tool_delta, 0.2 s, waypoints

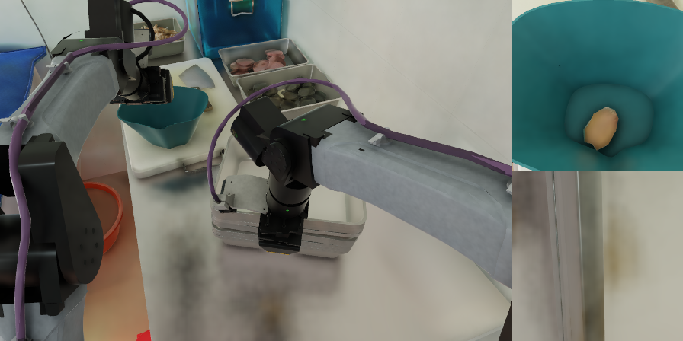R 40 470 348, -4 95 31, 14 -30 94, 68. L -215 380 591, -5 66 75, 100 0 6, 56. Camera 595, 0 71 70, 100 0 0

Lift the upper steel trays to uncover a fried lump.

R497495504503499499499 L503504476499500501501
